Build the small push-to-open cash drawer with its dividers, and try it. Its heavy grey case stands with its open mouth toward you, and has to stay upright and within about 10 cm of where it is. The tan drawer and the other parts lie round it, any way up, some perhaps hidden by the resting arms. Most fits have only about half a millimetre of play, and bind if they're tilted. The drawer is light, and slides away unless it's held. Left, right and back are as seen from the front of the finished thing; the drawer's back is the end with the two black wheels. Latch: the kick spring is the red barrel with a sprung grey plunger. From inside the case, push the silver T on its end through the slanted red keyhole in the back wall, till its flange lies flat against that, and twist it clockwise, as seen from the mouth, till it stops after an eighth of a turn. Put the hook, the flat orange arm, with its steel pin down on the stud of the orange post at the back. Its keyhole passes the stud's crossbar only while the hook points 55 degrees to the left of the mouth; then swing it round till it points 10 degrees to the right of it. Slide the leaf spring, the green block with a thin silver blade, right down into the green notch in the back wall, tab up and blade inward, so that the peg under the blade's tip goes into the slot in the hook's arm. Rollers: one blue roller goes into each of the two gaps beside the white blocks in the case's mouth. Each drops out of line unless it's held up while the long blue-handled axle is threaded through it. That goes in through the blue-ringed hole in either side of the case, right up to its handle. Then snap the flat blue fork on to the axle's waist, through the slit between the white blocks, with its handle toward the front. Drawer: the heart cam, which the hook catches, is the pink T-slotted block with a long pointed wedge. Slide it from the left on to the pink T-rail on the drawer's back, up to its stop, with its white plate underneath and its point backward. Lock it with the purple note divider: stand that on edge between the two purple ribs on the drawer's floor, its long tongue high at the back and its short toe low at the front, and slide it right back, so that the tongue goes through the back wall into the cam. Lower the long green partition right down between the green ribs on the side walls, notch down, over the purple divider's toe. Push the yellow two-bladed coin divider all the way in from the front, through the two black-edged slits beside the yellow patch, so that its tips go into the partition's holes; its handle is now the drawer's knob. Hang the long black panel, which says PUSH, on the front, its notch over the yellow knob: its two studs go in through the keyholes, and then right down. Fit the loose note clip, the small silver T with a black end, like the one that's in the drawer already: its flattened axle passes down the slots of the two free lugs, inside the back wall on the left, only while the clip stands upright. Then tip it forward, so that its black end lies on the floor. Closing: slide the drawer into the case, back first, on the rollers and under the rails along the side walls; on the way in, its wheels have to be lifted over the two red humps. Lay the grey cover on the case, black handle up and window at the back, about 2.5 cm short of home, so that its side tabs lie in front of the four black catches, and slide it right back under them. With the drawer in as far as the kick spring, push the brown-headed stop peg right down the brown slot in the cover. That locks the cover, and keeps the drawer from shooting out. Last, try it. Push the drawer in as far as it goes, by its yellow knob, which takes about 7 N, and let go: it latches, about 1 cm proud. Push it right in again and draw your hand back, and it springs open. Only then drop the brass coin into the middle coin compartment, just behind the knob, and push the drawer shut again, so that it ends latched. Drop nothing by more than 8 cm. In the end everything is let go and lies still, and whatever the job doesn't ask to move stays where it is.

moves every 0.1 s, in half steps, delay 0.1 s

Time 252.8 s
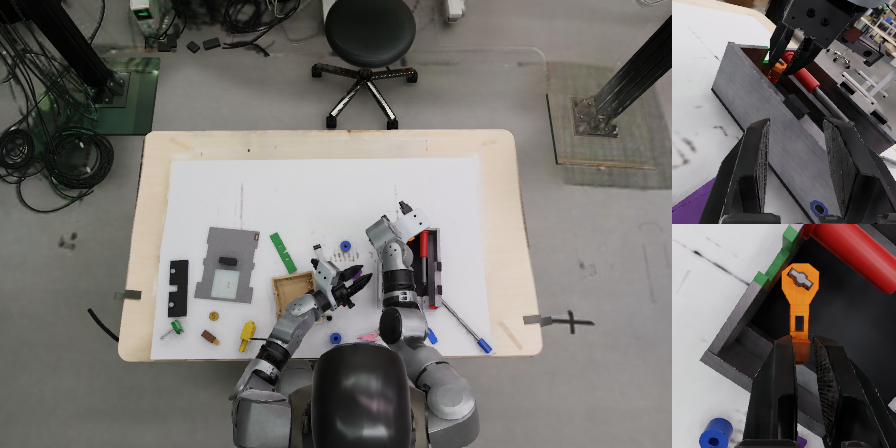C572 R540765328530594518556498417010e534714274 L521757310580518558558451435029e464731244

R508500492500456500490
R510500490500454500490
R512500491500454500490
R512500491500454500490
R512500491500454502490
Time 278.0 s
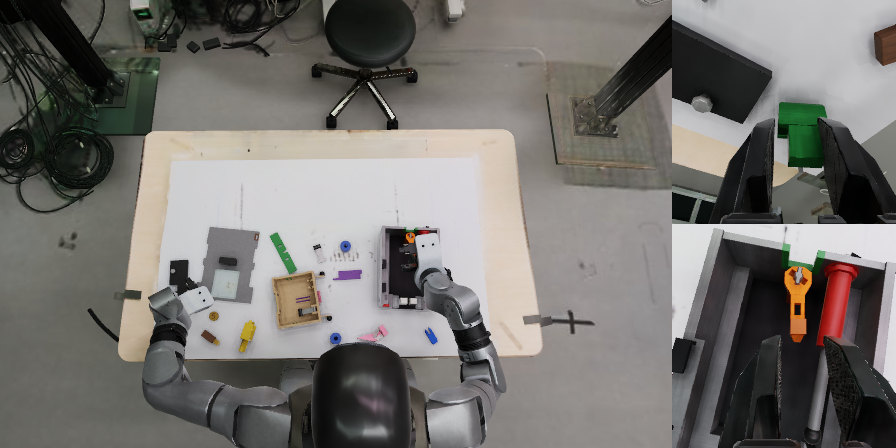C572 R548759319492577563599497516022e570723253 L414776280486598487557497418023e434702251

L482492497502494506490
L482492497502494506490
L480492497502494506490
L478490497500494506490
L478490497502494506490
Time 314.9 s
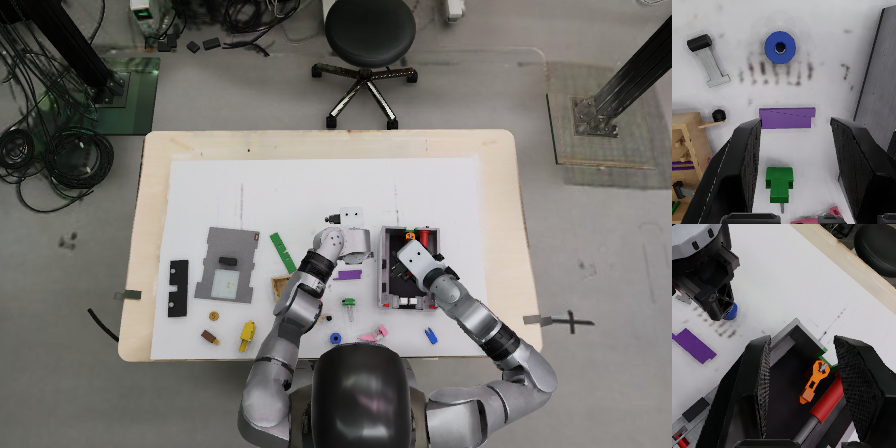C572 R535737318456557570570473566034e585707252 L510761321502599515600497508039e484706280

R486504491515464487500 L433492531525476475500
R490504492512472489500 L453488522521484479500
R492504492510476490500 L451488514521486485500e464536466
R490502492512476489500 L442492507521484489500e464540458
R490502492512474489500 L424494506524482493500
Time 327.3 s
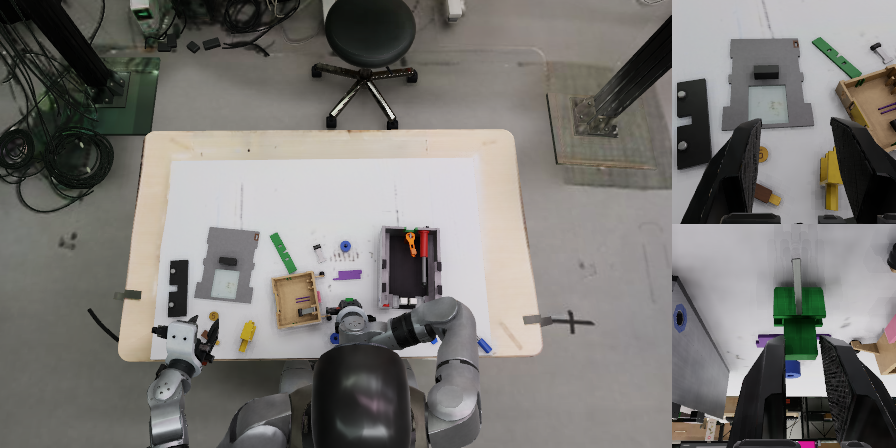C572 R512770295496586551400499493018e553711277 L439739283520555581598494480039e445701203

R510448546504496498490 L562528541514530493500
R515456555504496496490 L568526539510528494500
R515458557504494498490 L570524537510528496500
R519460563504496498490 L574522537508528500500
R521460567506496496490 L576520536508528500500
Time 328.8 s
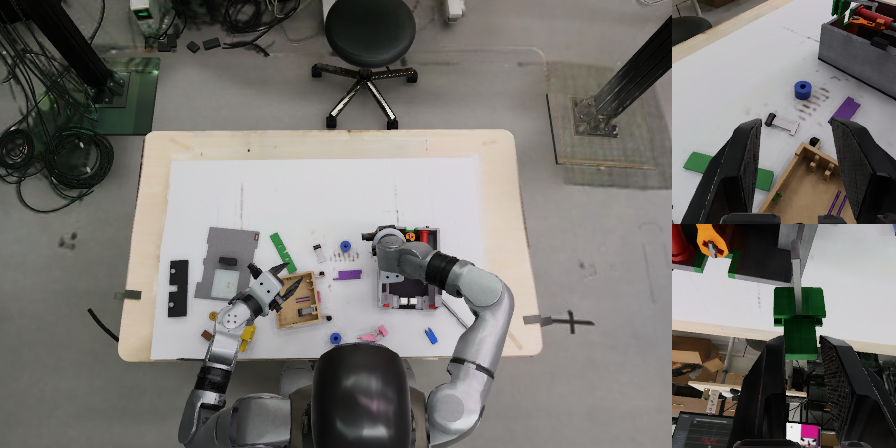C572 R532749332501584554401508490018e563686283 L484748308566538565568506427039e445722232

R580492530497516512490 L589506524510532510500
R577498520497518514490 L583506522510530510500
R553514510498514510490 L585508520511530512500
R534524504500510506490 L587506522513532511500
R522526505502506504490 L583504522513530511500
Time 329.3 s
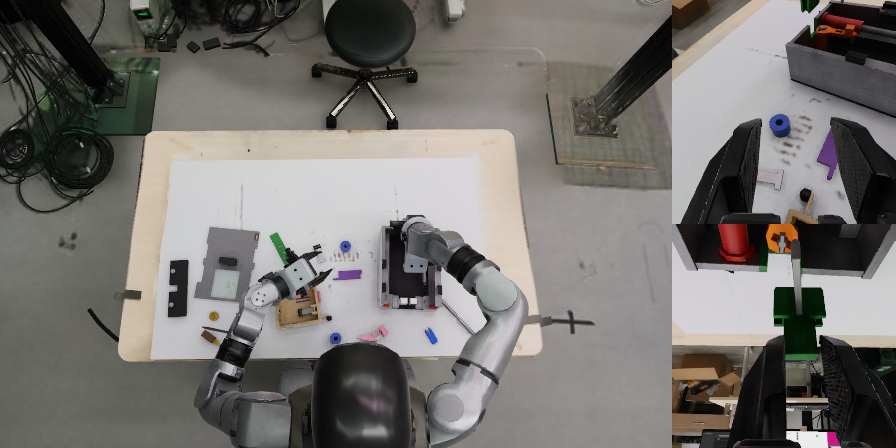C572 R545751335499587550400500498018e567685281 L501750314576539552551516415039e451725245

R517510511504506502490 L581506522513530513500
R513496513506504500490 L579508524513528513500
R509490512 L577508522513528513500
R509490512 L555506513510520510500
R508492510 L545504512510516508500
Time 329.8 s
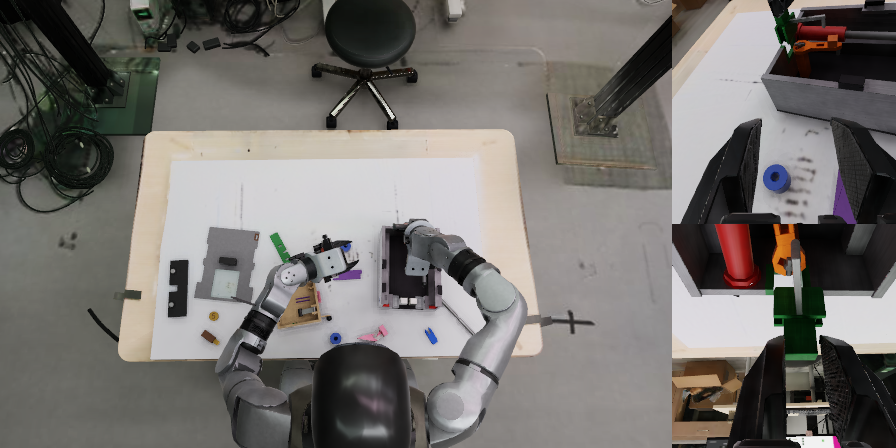C572 R546754335498587549400498500018e568687281 L516752319581543541532526409039e459725258

R511492512 L547496514510516506500
R511492512 L547492518510516506500
R511492512 L541494512510514506500
R510492510 L535494510508512506500
R510492510 L533490510508512504500
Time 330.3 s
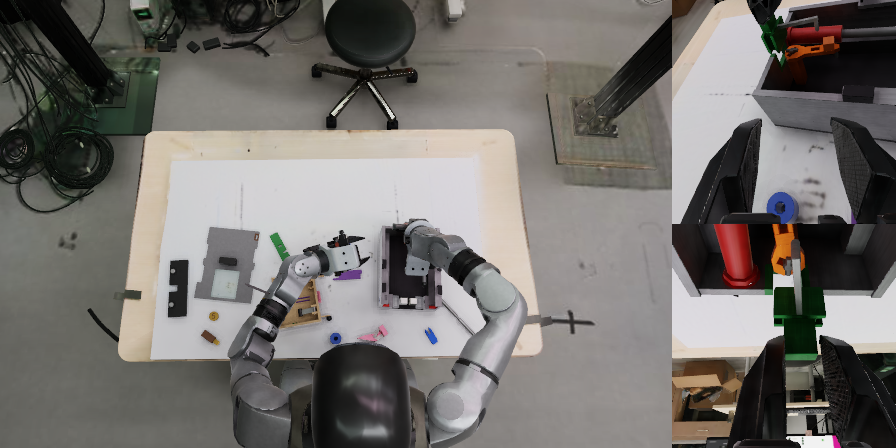C572 R546754335498587549400498500018e568687281 L522755322582545536524531408039e464724264

R510492510 L529486511508510504500
R510490510 L526486509508510502500
R508490510 L528484507508510502500
R508492510 L528484509508510502500
R511490512 L526484507508508502500
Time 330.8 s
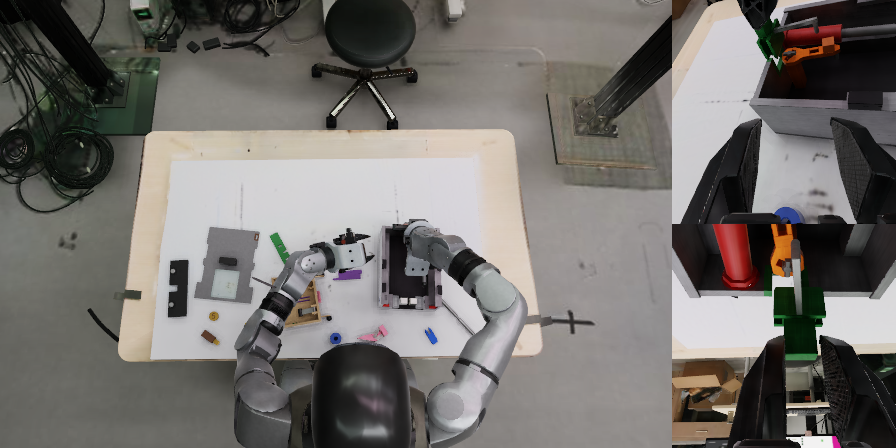C572 R546754335498587549400498500018e568687281 L525756323582546534520533408039e467723266

R509490512 L522482505508508502500
R511490512 L520480505508506500500
R511490512 L518478505508506500500
R509490512 L518478505508506500500
R511490512 L518478505508506500500
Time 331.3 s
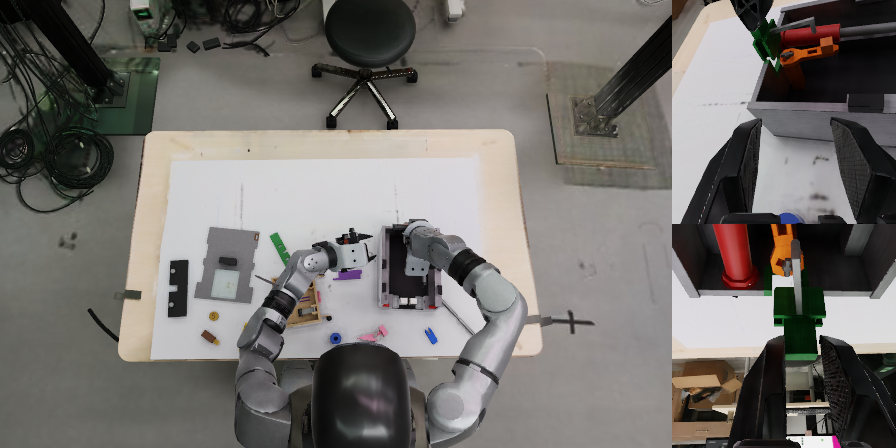C572 R546754335498587549400498500018e568687281 L526757323582547533518534408039e468722267

R511490512 L518478505508506498500
R511490512 L518478505506506498500
R511490512 L518478507506504498500
R511490512 L518476507506504498500
R508492510 L518476505506504498500
R504492508 L516476507506504498500
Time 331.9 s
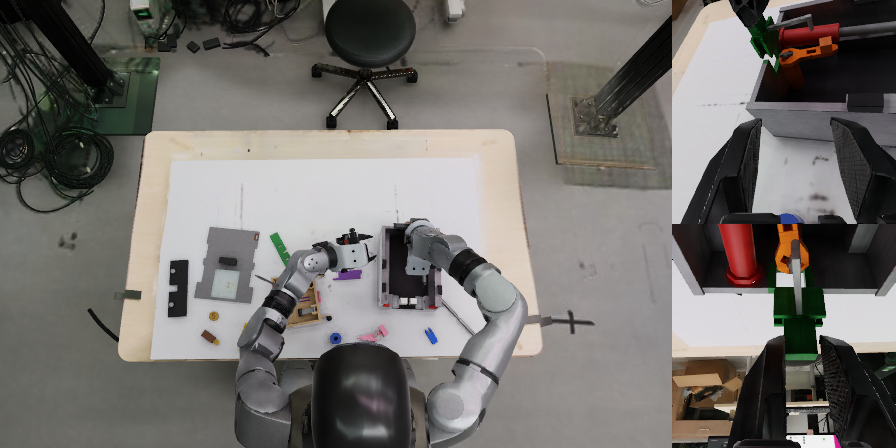C572 R547754335499587550400498500018e568687281 L526757323582547533518534408039e468722267

R502494506 L516476505508506498500
R500494506 L516478505506504500500
R500494506 L516476505506504498500
R500494506 L516478505506504500500
R500494504 L516480505506506498500
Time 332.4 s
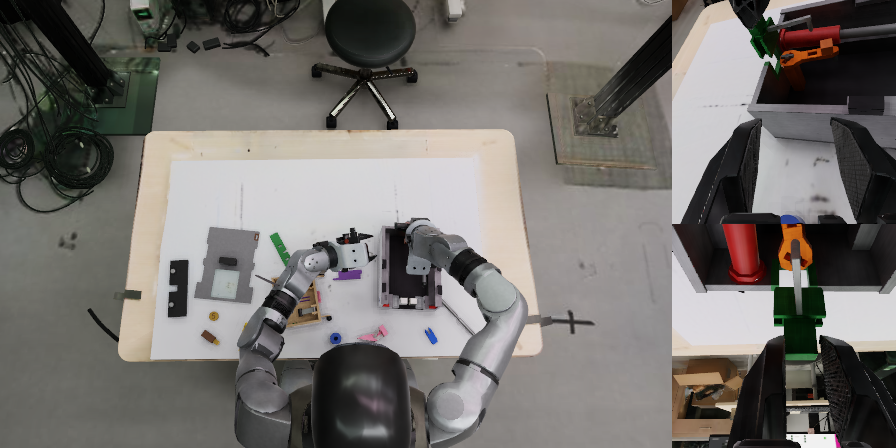C572 R547754335499586550400498501018e568687281 L527756323582547533518534408039e468722267

R500494504 L516480505506506498500
R498496504 L516480505506506498500
R498496504 L518476505508504498500
R498496504 L518476505508504498500
R498496504 L518476505506504498500
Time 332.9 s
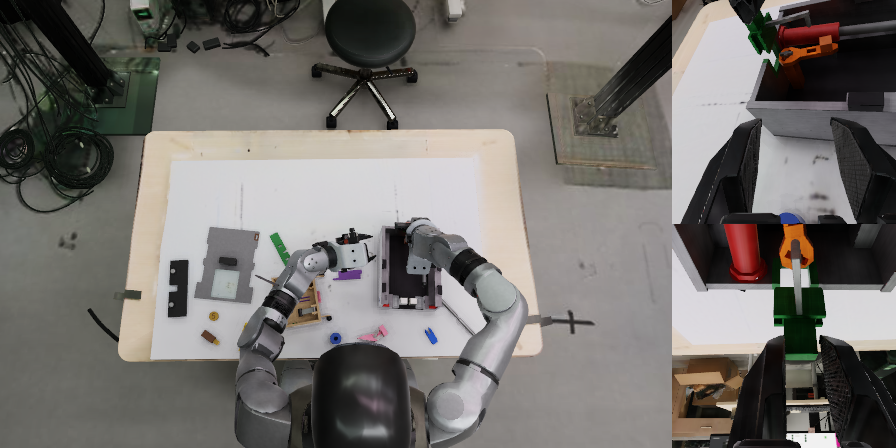C572 R548754336499586551400498501018e568687281 L526757323582547533518534408039e468722268

R498496502 L514480505506504500500
R498496502 L516480505506504500500
R496496502 L516478503506506498500
R496496502 L516480503506506500500
R496496502 L516480503506506500500
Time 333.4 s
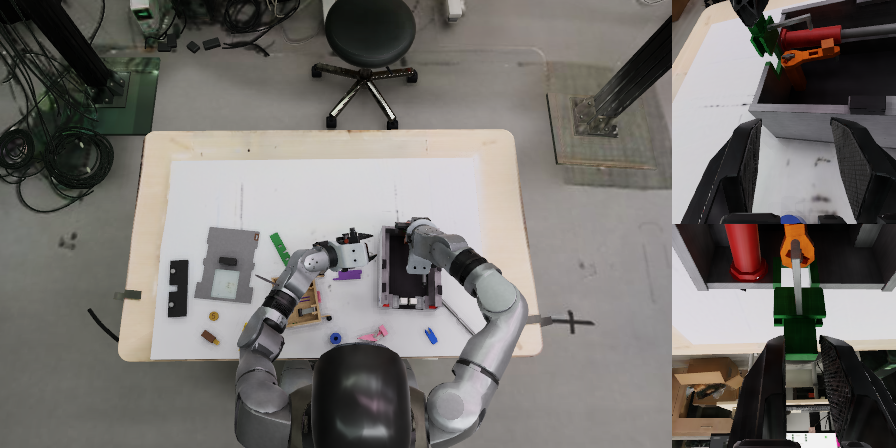C572 R548753336499586551400498501018e568687281 L527756323582547533518534408039e468722267

R496496502 L516480505506504500500
R496496502 L516480505506504500500
R498500504 L516480505506504498500
R498506504 L516480505506506498500
R500510504502502498490 L516480505506506498500
R500514502 L516478505506504498500
R502510500 L518476505506504498500
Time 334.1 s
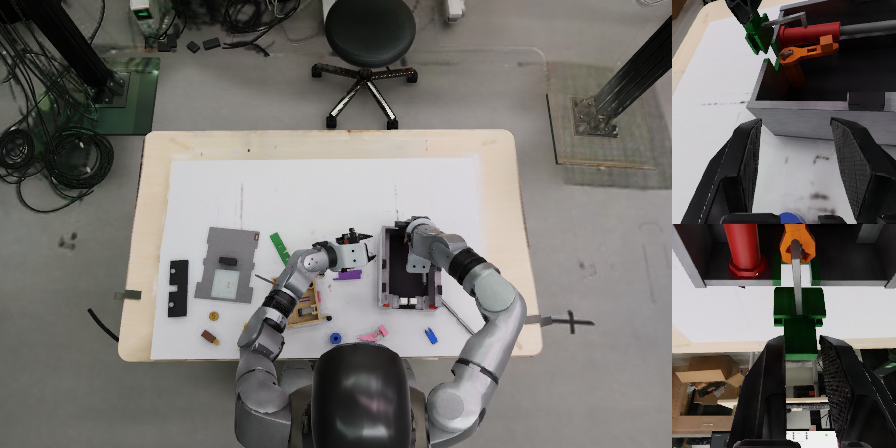C572 R548754336500586552400499502018e568688281 L526757323582547533517534408039e468722268

R502506500 L518474505508504498500
R500506498 L516478505506504498500
R500504498 L516478505506504498500
R500506496 L514480505506504500500
R500506496 L514480505506504500500
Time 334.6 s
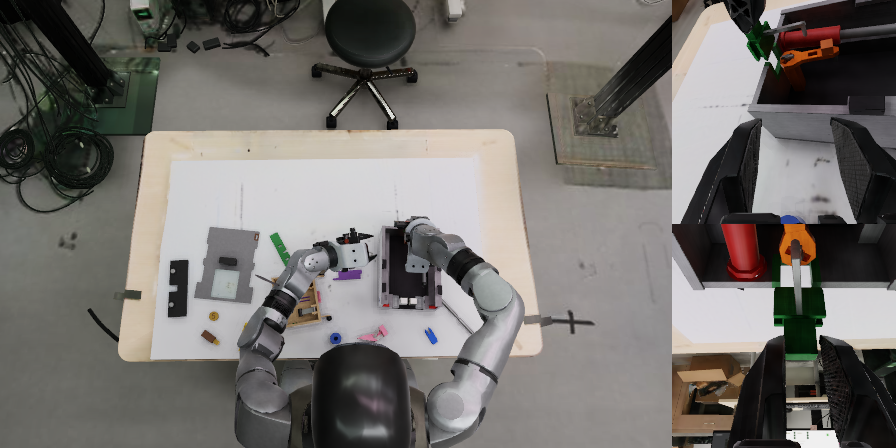C572 R548754337500586552400499502018e567688281 L527756323582547533518534408039e468722267

R500504496 L516480505506504498500
R500504496 L516480505506504498500
R500504496 L516480503506504498500
R500504496 L516480503506506498500
R500504496 L516478505506506498500
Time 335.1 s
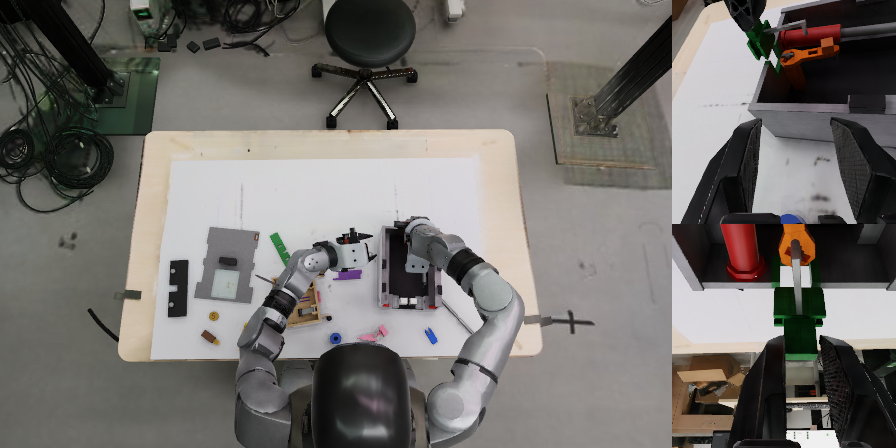C572 R548755337500586552400499502018e567688281 L527757323582547533518534408039e468722267

R500504496 L516480505506504498500
R500504496 L516478505506504498500
R500504498 L518476505506504498500
R502504498 L516476505506504498500
R502504498 L516478505506504498500
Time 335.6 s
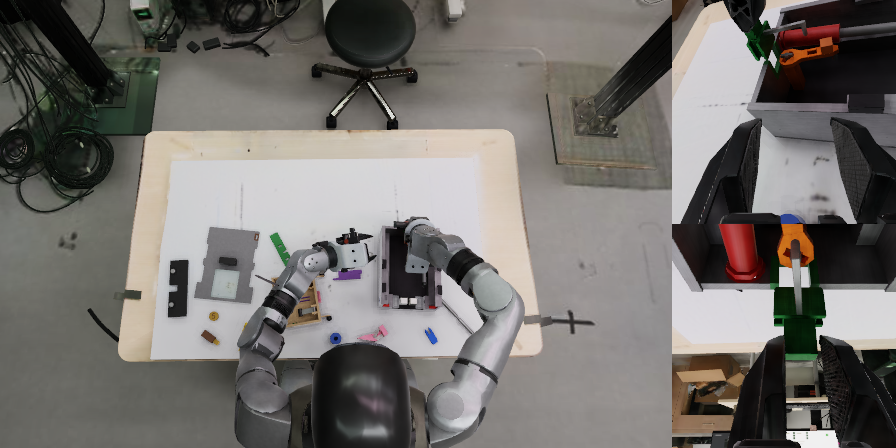C572 R548755337500586552400499502018e567688281 L526757323582547533518534408039e468722267

R502504498 L516478505506506498500
R502504498 L516480505506504500500
R502504498 L516480505506504500500
R502504498 L518476505506504498500
R502504498 L516480505506504498500
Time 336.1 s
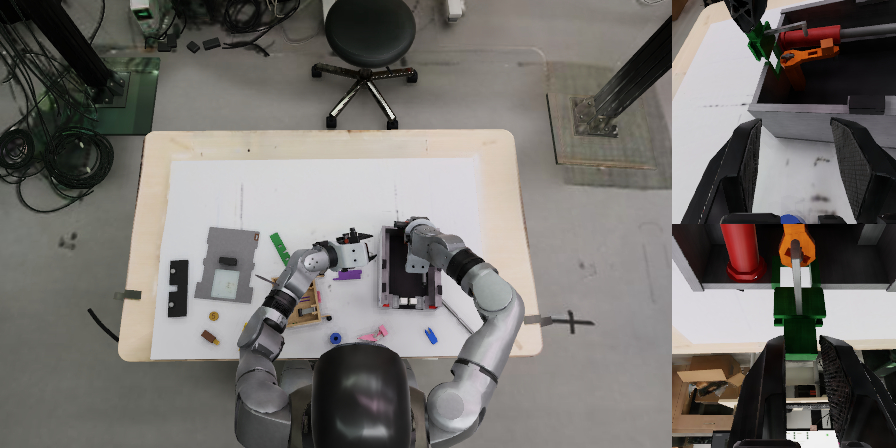C572 R548755337500586552400499502018e567688281 L527756323582547533518534408039e468722267

L516480503506506498500
L516480505506506498500
L516478505506504498500
L516478505506504498500
L518476505508504498500
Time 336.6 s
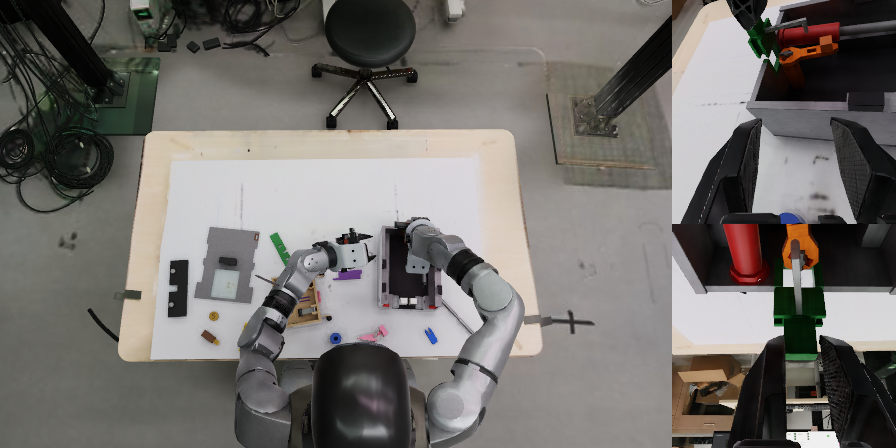C572 R548755336501586552400499502018e567689281 L526757323582547533517534408039e468722268

L516478505506504500500
L516480505506504500500
L514480505506504500500
L514482503506506498500
L516480503506506498500
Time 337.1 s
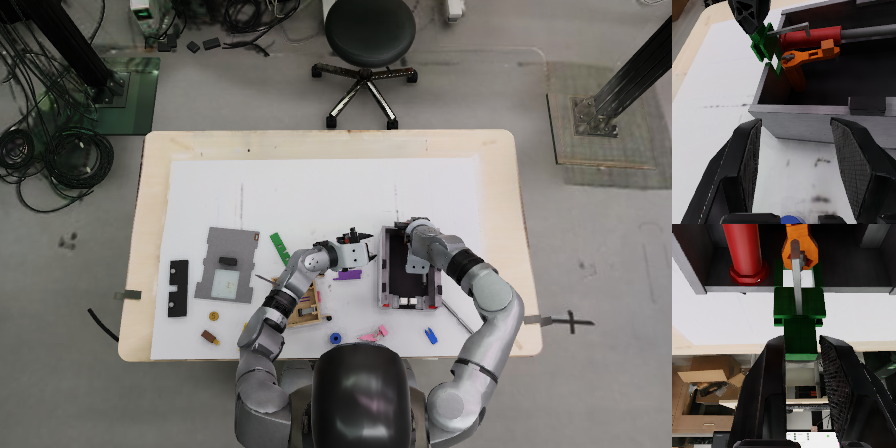C572 R548755336501586552400499502018e567689281 L527756323582547533518534408039e468722267

L514480505506504498500
L516478505506504498500
R500500498 L516478505506504498500
R500502498 L516478505506504498500
L516478505506504500500
L516478505506504500500
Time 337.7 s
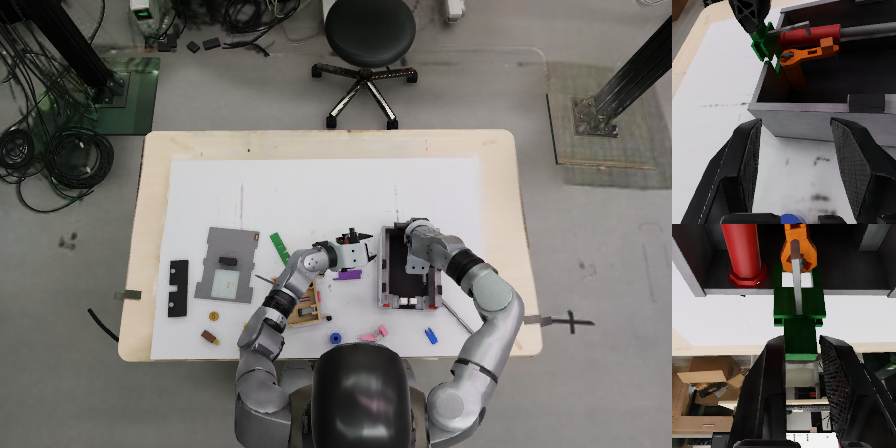C572 R548755336500586551400499502018e567689281 L527756323582547533517534408039e468722268

L514484503504504500500
L512486503504504500500
L512486503504504500500
L512488501504504500500
L512486501504504498500
L508490502
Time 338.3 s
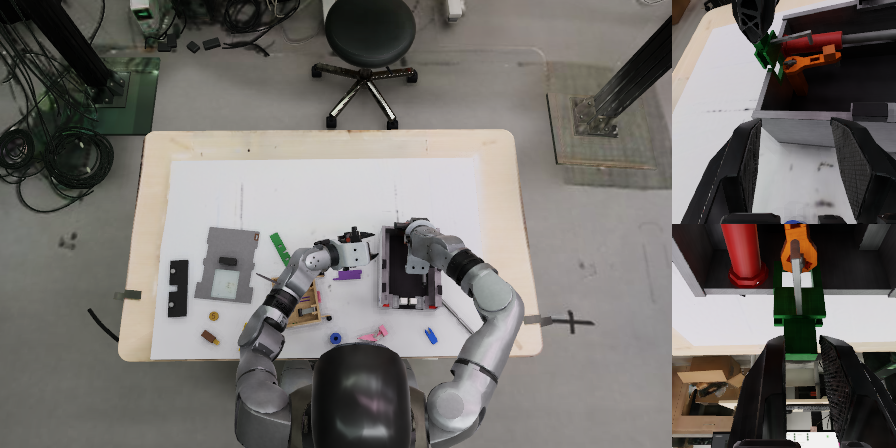C572 R548755336500586551400499502018e567689281 L528755324582547533517535408039e468722268

L508490502
L508490502
L508488502
L508488502
L508490502
L508490502
L508490502
L508490502
L508490502
R500502500 L508490504
R500504500 L508490502
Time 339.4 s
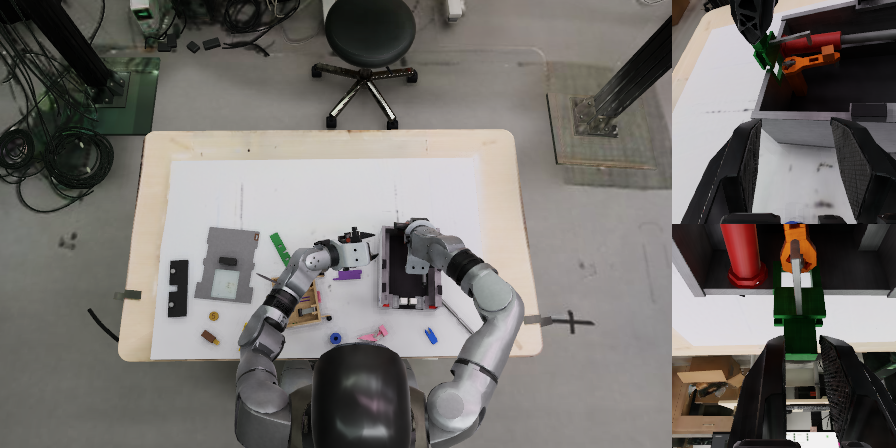C572 R548755336500586551400499502018e567689281 L528755324582546533516535408039e468722268

R500506500 L504492502
R500508500 L504492502
R498506500 L504494500
R498506500 L504494500
R498504498 L504494502
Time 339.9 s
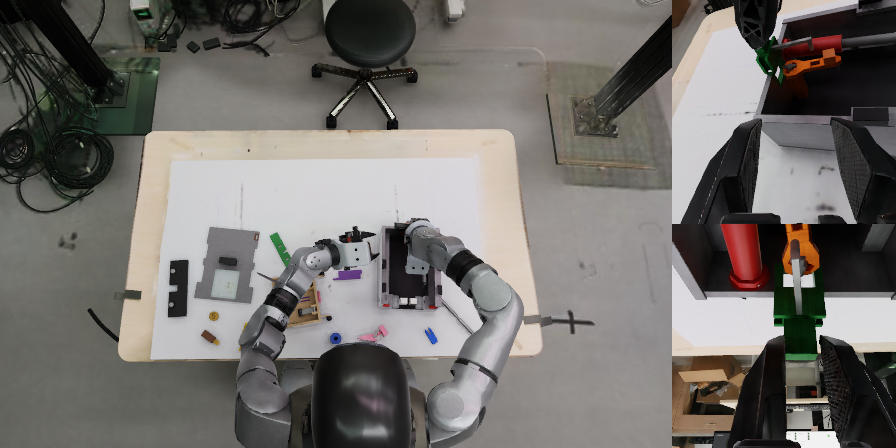C572 R548756336501585552400499502018e567689281 L528755324583546532516536408039e469722268

L502496502
L502496502
L504494500
L504494500
L504494502
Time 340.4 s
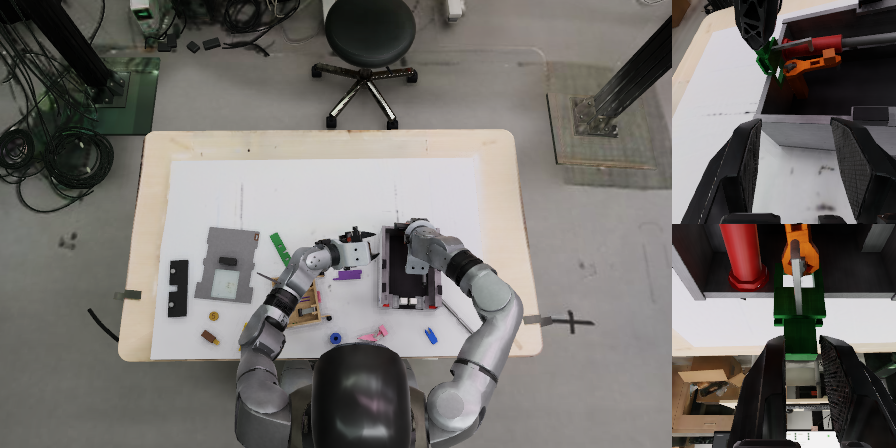C572 R548756336501586552400499502018e567690281 L528755324583546532516536408039e469722268

L502494502
L502496502
L504494502
L504494502
L504494500
R500508500 L504494500
R500512500 L504494502
R502516500
R500516498
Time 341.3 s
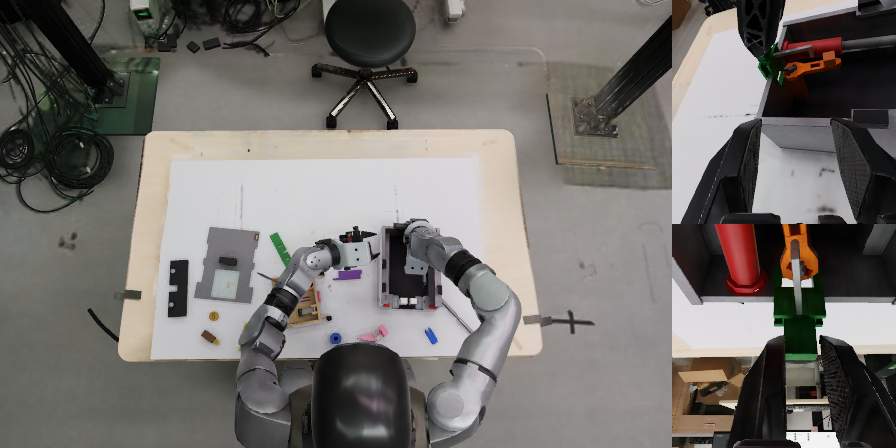C572 R548758336501585552400500502018e566690281 L528754324583546532516536408039e469722268

R500516498 L502494500
R500516498 L504494500
R500516498 L504494500
R500516498
R500512498
